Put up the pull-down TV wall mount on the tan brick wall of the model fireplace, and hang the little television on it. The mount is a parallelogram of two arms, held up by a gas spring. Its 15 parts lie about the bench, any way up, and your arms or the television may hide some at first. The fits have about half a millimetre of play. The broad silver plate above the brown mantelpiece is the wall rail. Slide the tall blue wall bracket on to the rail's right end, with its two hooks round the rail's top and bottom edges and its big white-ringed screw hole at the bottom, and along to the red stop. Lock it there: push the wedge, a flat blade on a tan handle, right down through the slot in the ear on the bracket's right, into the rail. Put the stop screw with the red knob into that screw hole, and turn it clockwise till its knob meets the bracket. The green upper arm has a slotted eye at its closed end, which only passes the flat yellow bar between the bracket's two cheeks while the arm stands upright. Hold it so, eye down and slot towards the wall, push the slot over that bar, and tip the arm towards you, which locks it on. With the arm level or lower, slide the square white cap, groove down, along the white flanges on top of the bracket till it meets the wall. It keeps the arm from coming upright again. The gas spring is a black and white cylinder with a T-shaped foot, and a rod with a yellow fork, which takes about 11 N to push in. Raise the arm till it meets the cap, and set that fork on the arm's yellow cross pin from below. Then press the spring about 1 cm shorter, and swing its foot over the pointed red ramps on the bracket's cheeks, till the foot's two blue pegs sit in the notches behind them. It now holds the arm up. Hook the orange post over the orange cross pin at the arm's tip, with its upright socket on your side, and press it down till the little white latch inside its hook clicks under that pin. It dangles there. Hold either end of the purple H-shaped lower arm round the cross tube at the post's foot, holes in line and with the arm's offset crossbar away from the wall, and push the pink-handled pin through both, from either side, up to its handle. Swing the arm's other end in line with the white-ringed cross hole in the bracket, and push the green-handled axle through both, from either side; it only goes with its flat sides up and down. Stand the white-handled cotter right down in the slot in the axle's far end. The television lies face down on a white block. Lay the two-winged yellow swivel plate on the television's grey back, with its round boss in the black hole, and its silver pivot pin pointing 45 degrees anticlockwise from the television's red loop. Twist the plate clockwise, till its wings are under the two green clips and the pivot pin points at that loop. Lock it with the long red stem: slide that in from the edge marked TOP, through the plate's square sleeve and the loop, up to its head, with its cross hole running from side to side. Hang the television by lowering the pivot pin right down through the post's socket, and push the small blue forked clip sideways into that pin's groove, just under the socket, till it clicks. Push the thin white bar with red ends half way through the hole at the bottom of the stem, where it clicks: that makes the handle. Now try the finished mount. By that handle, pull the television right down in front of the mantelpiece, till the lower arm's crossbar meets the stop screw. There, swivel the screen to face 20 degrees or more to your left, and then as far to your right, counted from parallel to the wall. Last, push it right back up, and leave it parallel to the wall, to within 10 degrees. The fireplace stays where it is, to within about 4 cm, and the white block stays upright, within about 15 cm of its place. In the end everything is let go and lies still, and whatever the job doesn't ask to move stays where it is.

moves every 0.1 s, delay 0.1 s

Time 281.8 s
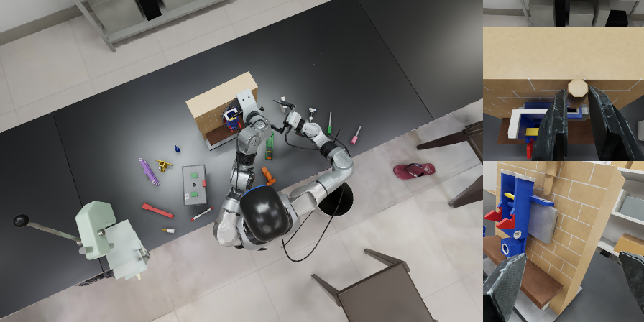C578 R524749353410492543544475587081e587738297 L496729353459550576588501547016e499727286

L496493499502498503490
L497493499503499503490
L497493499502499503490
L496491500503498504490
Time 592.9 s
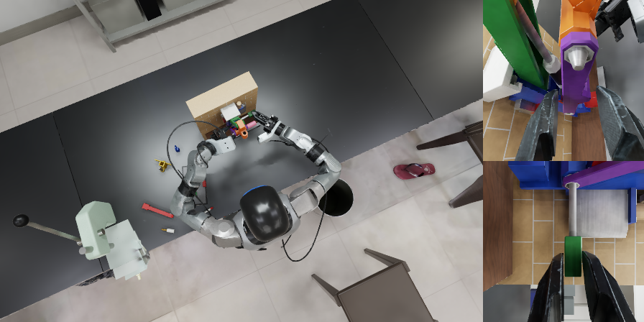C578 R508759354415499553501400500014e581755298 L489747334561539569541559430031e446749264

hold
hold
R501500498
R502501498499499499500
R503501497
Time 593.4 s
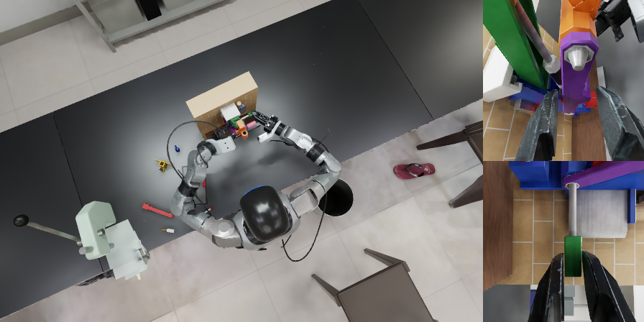C578 R508759354415499553500400500014e581755298 L489747334561539569541559430031e446749264

R503501498
R502501498
R500501497
R500501498
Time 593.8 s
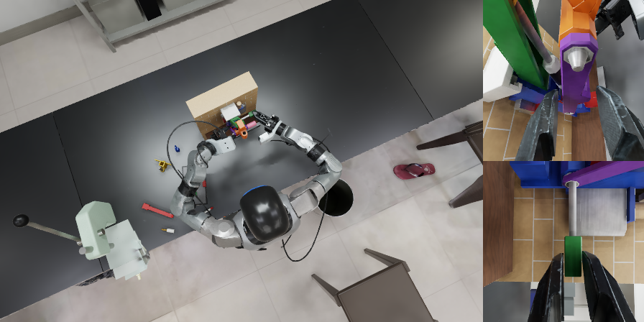C578 R509759354415500553500400500014e582754298 L489747334561539569541559430031e446749264

R500501498
R500501498
R500501498
R500501498
R499501497
R497501496
R495501496
R494501496
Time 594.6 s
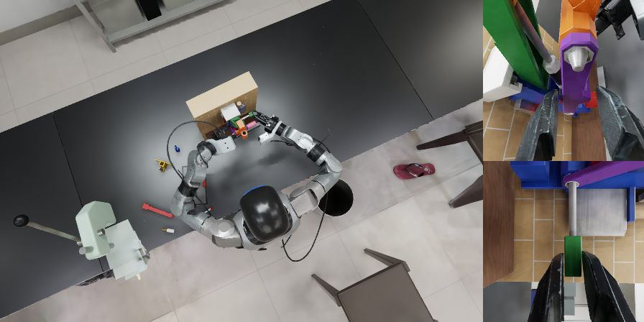C578 R509759354415500553500400501014e582754298 L489747334561539569541559430031e446749264

R494501495
R493501495
R493501495
R493501495
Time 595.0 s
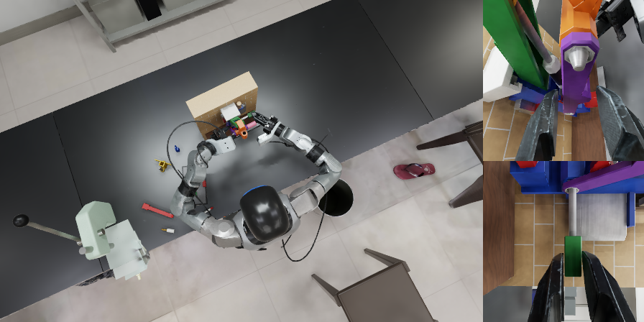C578 R508759353415501553500400501014e581755298 L489747334561539569541559430031e446749264

R493500495
R492500495
R492500495
R492500495
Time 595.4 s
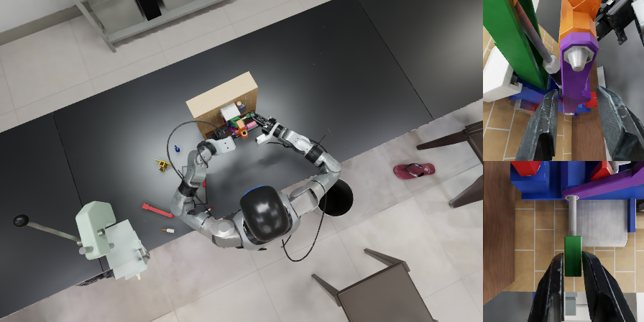C578 R506759353415501553500400502014e581755298 L489747334561539569541559430031e446749264

R493500495
R492500495
R492500495
R492500495
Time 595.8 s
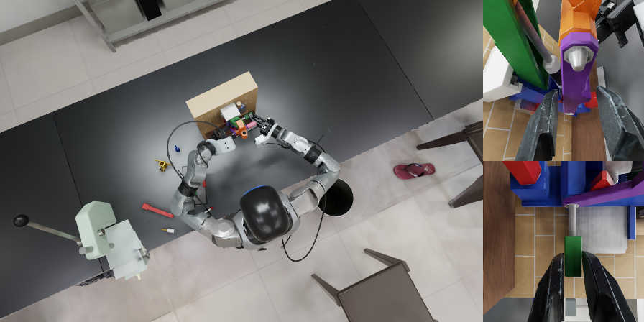C578 R505759352415501553500400502014e580756298 L489747334561539569541559430031e446749264

R493500495
R493500495
R492500495
R492500495
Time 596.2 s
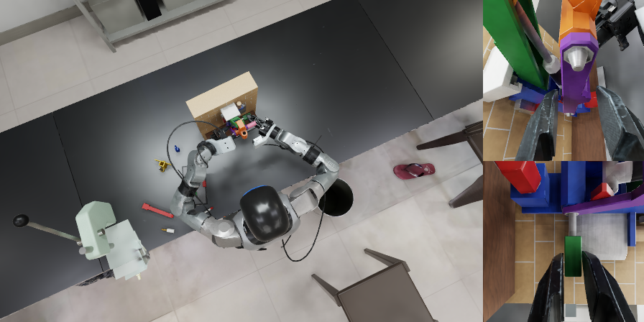C578 R503759351415501553500400502014e580757298 L489747334561539569541559430031e446749264

R493500495
R493500495
R492500495
R492500495501498500500
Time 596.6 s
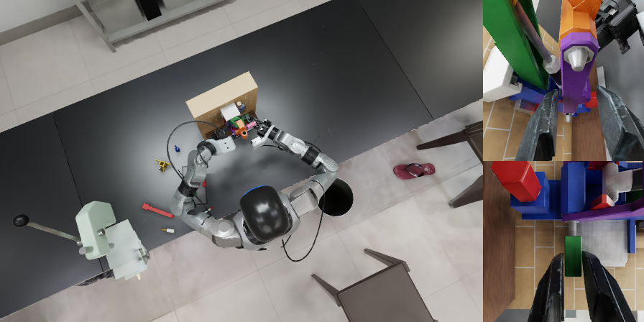C578 R502759350415501553500400502014e579757298 L489747334561539569541559430031e446749264

R493500495
R493500495
R492500495
R492500494
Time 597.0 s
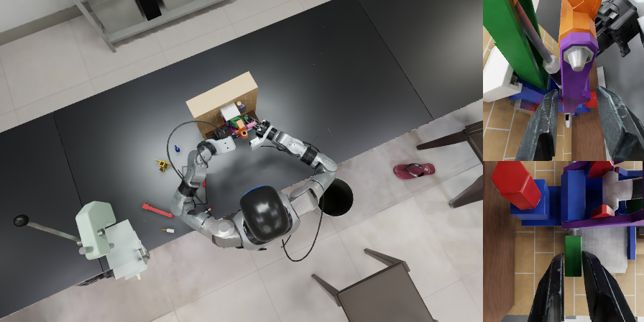C578 R500759349415501553500400502014e578758299 L489747334561539569541559430031e446749264

R494500495
R495500496
R496500497
R496500497
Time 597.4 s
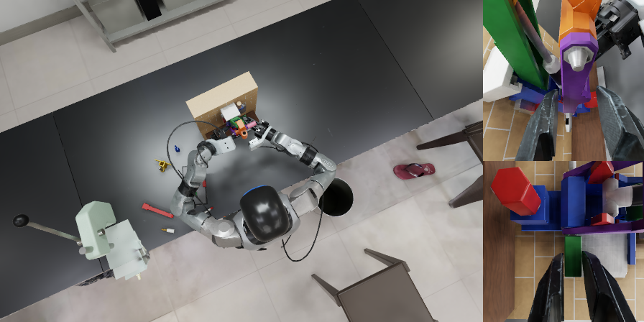C578 R499759349415501553500400502014e578758299 L489747334561539569541559430031e446749264

R497500497
R497500497
R497500497
R497500497
R497500497
R497500497
R497500497
R498500498
R498500498500498500490
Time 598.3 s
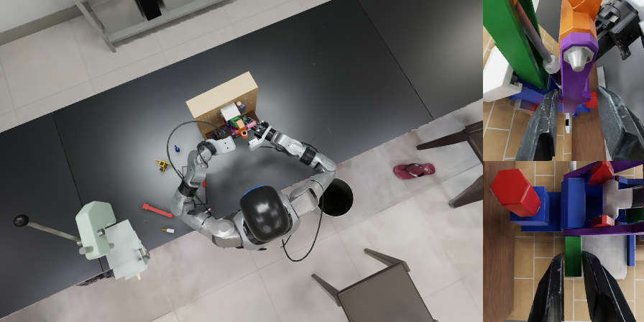C578 R499759349415500553500400501014e578758299 L489747334561539569541559430031e446749264

R498499499
R498499499499498500514
R498500498499499500513
R499499499499500500509
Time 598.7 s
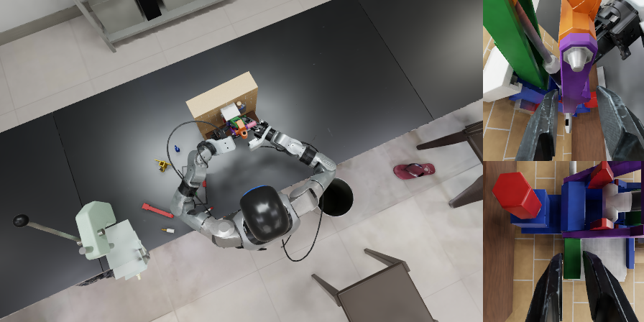C578 R498759347413501550499400500020e578758299 L489747334561539569541559430031e446749264

R503499505
R504500505
R504500505
R504500506
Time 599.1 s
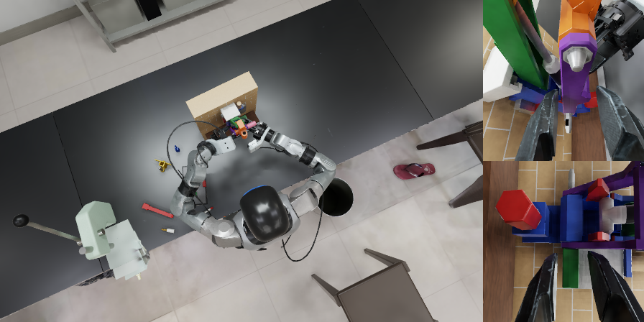C578 R497759346413501549499400501025e577758299 L489747334561539569541559430031e446749264

R504500506
R504500506
R504500506
R504500506
R504500506
R504500506
R504500506
R504500506
R504500506
R504500505
R503500504
R502500502
R501500502
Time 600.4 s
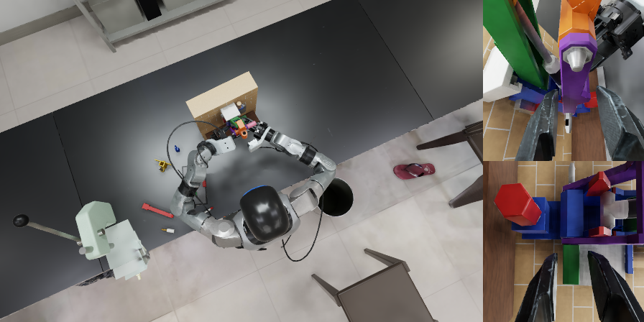C578 R498759347413501550499400501025e577758299 L489747334561539569541559430031e446749264

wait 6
L500500500500500501506
L500500500500500501506
hold
hold
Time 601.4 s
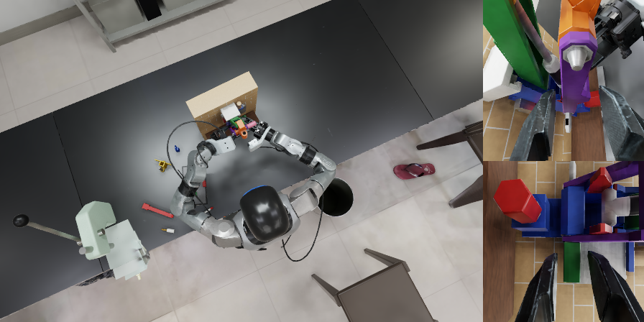C578 R498759348414501550499400501025e578758299 L489747334561539569541559430036e446749264

hold
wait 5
R507500496 L494496495
R514500493501501501500 L489492489
R517499490 L484489482
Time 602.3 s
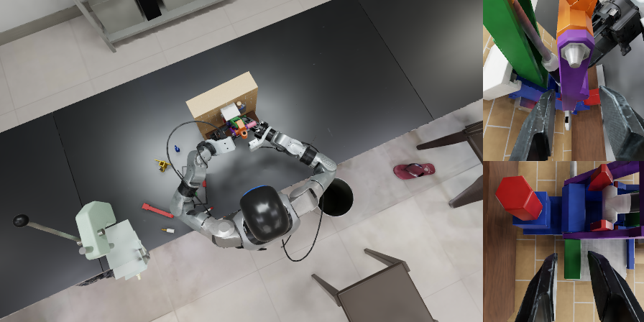C578 R500760347414501551499400501025e578758298 L488747333561540569540560430036e446749263

R516497490 L483491478499501500500
R511497492 L477500471496502504500
R507497493 L473507465494503508500
R503498495 L469513458491503511500
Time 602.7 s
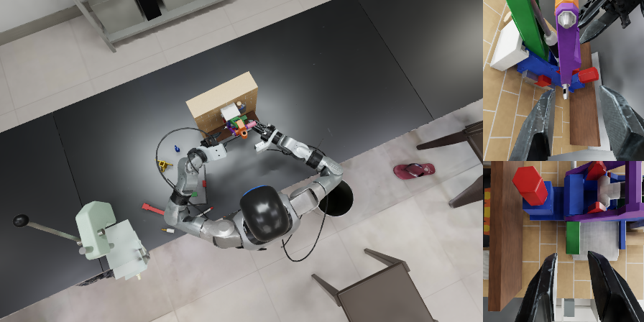C578 R505759345415500552500400500025e583756295 L478746323557547567536559428036e441746252

R501499497 L468514454491504513500
R500500498 L467514451490504514500
R500501498 L467514451490504515500
R500501498 L468514451491505515500
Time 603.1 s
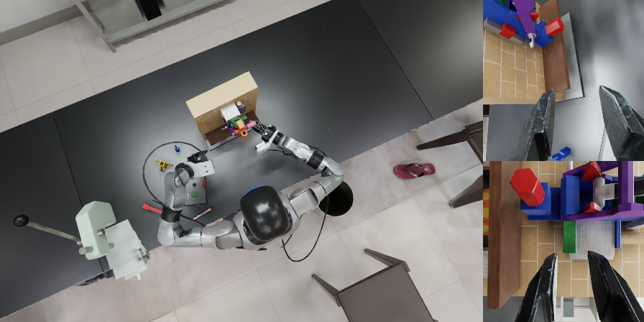C578 R506759345415500552501400500025e584756294 L466752308550564559526554420036e439741238

R500501498 L468514452491505516500
R500501498 L468512453492505516500
R500501498 L468508455493505517500
R500501498 L465507457495504521500
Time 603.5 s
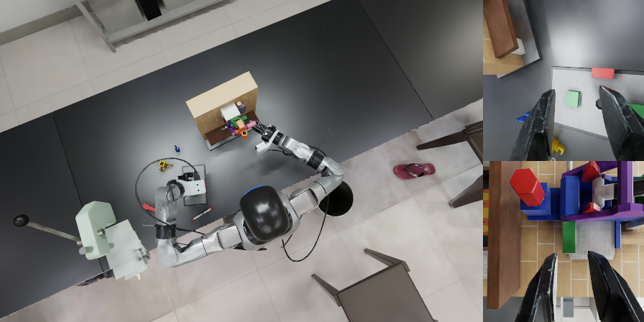C578 R506759345415499552501400500025e584756294 L455761289540581543512542410036e442736223

L462511455493503523500e510511475
L463520450489502523500e514496470
L465521449488504523500
L468518453491504523500
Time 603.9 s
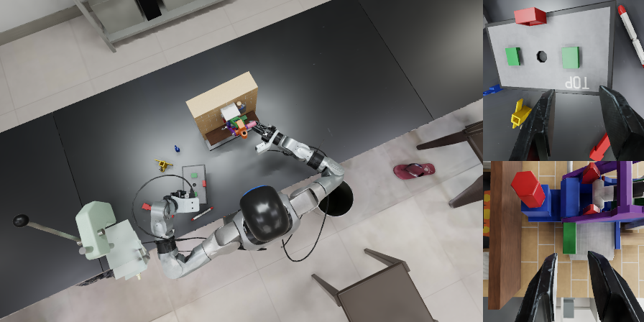C578 R506759345415500552501400500025e584756294 L444768272521593531499532405036e446740214

L469520453490504523500
L474522455488503522500
L478522458488504520500
L483522462488503517500
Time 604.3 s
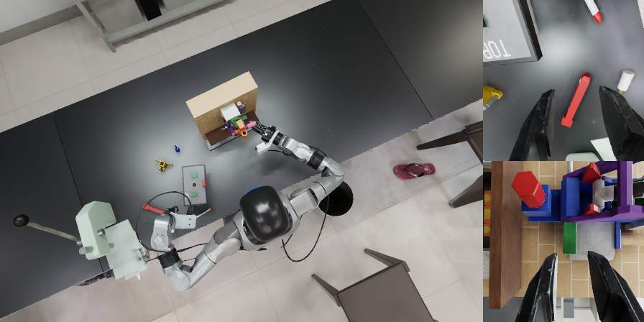C578 R506759344415500552501400500025e584756294 L435775256497598520488519403036e452741205

L486521465489502515500e516496483
L490518471490502512500e514490485
L493515475492502509500
L496510485495501506500
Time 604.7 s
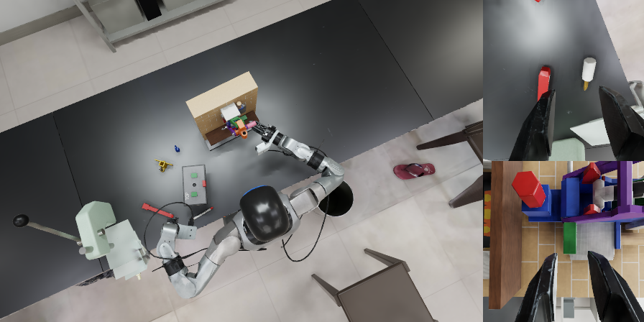C578 R506759344415500552501400500025e584756294 L431782246480598509483506402036e457741200

L499509486495500504500
L501507490496500501500e504488496
L502506491497499499500e503487497
L501503494497499499500
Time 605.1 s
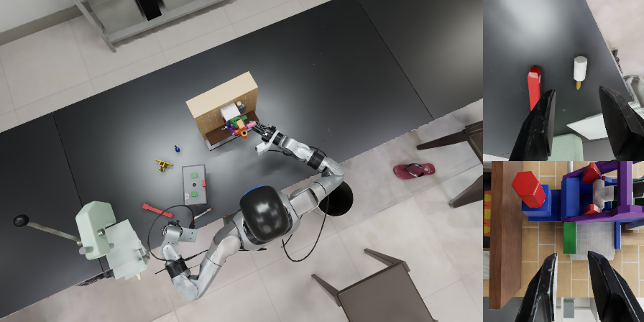C578 R506759344415500552501400500025e584756294 L430784243475597507481502402036e459741198

L500501496
L500502495
L501502494
L501502494
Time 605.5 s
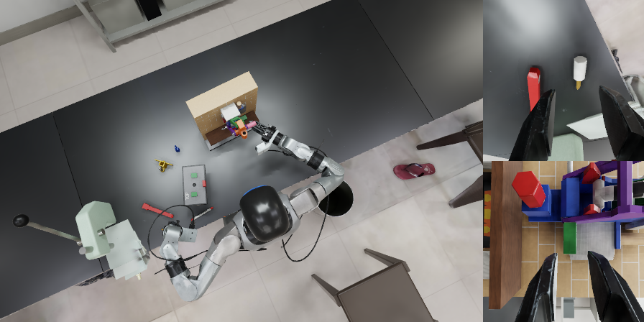C578 R506759344415500552501400500025e584756294 L430783244475596507481502402036e458739198

L501502494
L501503494
L501503493
L501503494
L501503494
L501503493
L501503493
L501503494
L501503493
L501503493
L501503493
L501503493
L502503494
L501502495
L501501497
L501501497
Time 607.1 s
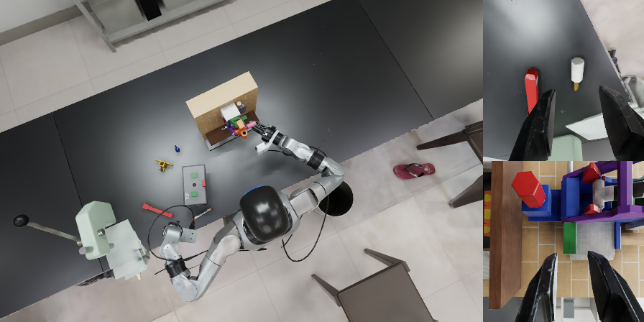C578 R506759344415500552501400500025e584756294 L430784243475597506481501402036e459739198

L501501497
L500501497
L500501497
L500501497
L500501497
L501501497
L501501497
L501501498
L500501497
L500501497
L500501498
L501501498
L501501498
L501501498
L500501497
L500501497
L500501497
L501501498
L501501498
L501501498
L500501497
L500501498
L500501498
L501501498
L501501498
L501501498
L500501497
L500501497
L500501497
L501501498
L501501498
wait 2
L500505498
L499508499500498499500
L499511499
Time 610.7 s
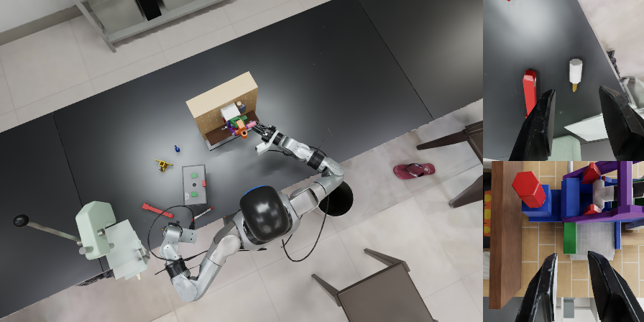C578 R506759344415500552501400500025e584756294 L430785242475597505482501402036e459739198

L499511500e498494502
L499509500e498492502
L499507500
L499506501
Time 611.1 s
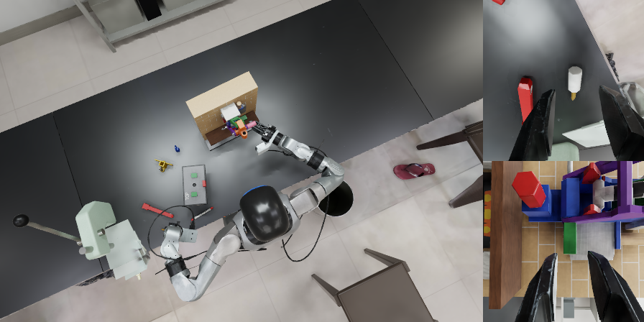C578 R506759344415500552501400500025e584756294 L430788242476597505483501401036e458737198

L499507500500499499500
L499507500
L499507500
L499507500
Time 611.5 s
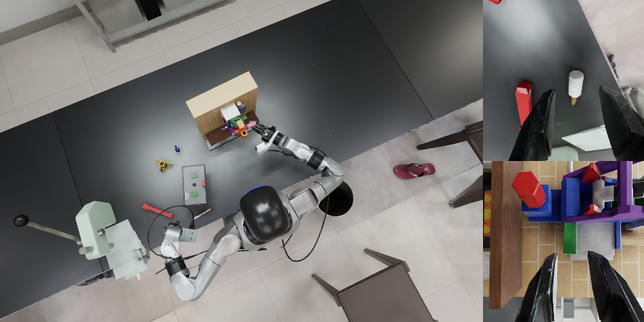C578 R506759344415500552501400500025e584756294 L429790242477597505484501401036e458738198

L499505500
L500505500
L500505501
L499506501
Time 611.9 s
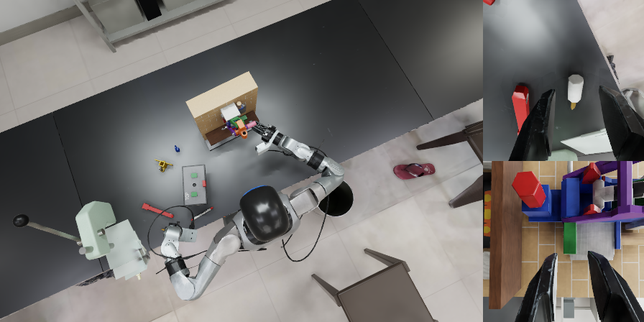C578 R506759344415500552501400500025e584756294 L429792242477597505484501401036e458738199

L499506501
L499506500
L499506500
L499506500
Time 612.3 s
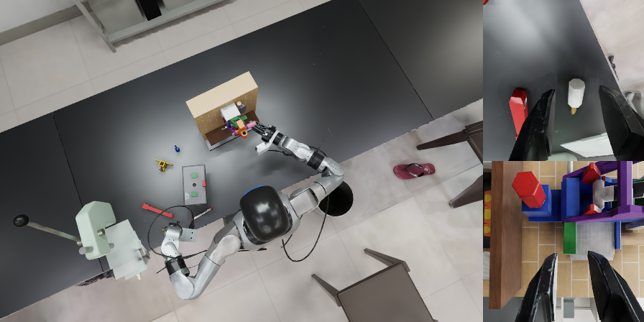C578 R506759344415500552501400500025e584756294 L429794242477597505484501401036e457738199

L500504500500501500470
L500502500500501500470
L500501501500500500483
L500501501500500500494
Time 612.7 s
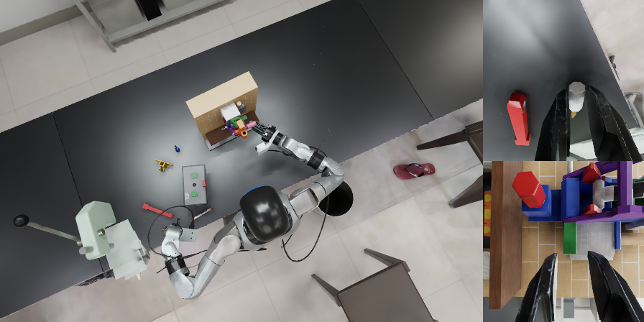C578 R506759344415500552501400500025e584756294 L428795242477597505484501401013e457739199

L501501500499500500494
L501501500499501500494
hold
hold
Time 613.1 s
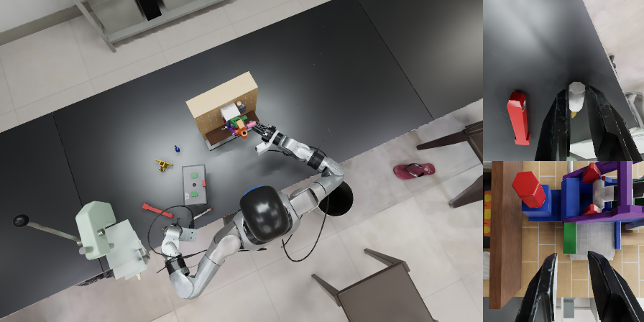C578 R506759344415500552501400500025e584756294 L428795242476597504484501401013e457738199

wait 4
R500501498497500502500 L501491499
R500501497494499505500 L500483498
R501502494489498509500 L501473504505498498490
R501502492485497513500 L502469510510497496490
R502503491481496516500 L506472520518494493490
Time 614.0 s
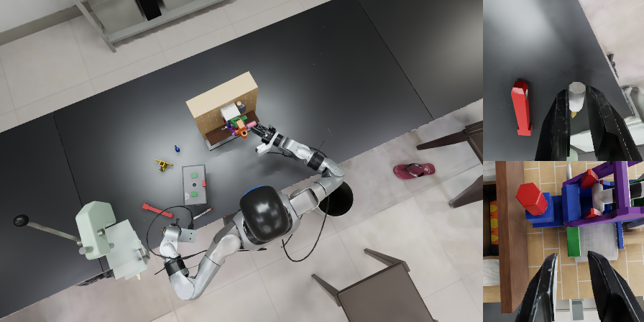C578 R506761342413499550508401512025e584757293 L429788243478597507484504401013e458738198

R502502490478495518500 L508476526523492491490
R503502490477495519540 L509478530527490489490
R503503490476495519540 L509477531529489488490
R502503489476495519540 L510477531530489487490
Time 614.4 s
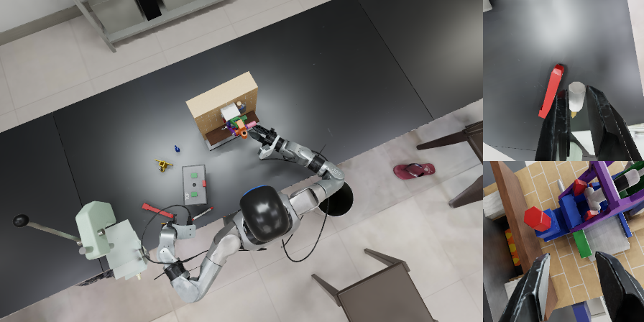C578 R506762338412494547525410535048e585759290 L431781250486595529494528404013e460739197

R502503489476495520524 L511477530530490486490
R502504488476494520512 L511477530529490486490
R502506488475494519500 L512477530528490485490
R502506488476494518500 L513478530528490484490
